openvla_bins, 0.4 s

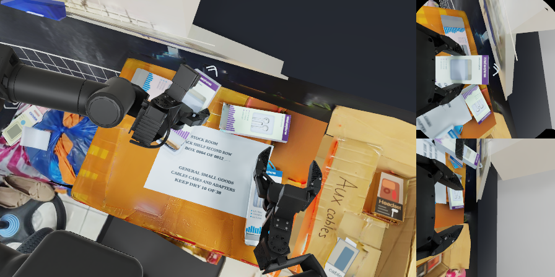R 202 34 821, 29 -76 58, 95 30 -8, 101. L -41 -96 948, 33 -25 91, 80 58 -13, 80. Camera 1001, 0 -21 -98

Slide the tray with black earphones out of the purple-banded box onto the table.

72 126 139 91 118 123 236 129 125 131 85 97 132 156
